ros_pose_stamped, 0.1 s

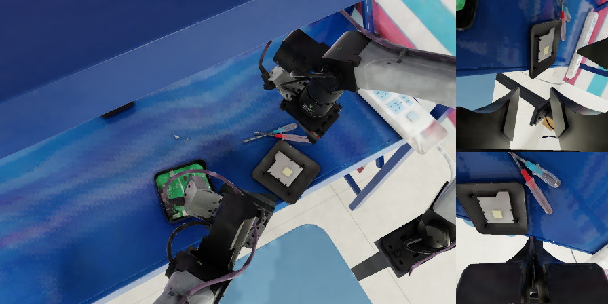R 272 -187 74, 11 11 -99, 36 -93 -6, 0. L 193 -28 64, 51 -60 -61, 25 -58 78, 46. Camera 14 144 841, 37 -20 -91, -47 -88 0
right_pose: {position: {x: 0.2723, y: -0.1872, z: 0.0742}, orientation: {x: -0.981, y: -0.179, z: -0.066, w: 0.043}}
right_gripper: {position: 0.0000}
left_pose: {position: {x: 0.1927, y: -0.0279, z: 0.0642}, orientation: {x: 0.868, y: 0.232, z: 0.187, w: 0.398}}
left_gripper: {position: 0.0455}

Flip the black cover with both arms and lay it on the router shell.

right_pose: {position: {x: 0.2776, y: -0.1893, z: 0.0504}, orientation: {x: -0.978, y: -0.198, z: -0.062, w: 0.017}}
left_pose: {position: {x: 0.2122, y: -0.0501, z: 0.0719}, orientation: {x: 0.843, y: 0.241, z: 0.213, w: 0.431}}
left_gripper: {position: 0.0444}
